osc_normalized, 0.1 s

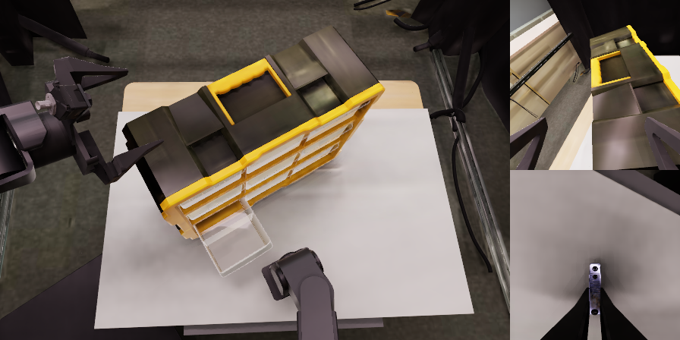R 509 -73 12, 1 -1 -100, -98 18 -1, 10. L 426 223 375, 94 1 -35, -11 -94 -31, 99. Camera 412 -41 776, 22 25 -94, 82 -58 4

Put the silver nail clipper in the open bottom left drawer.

[0.002, -0.003, 0.031, 0.003, -0.002, -0.005, 1.00, 0.000, 0.000, 0.000, 0.000, 0.000, 0.000, -0.99]
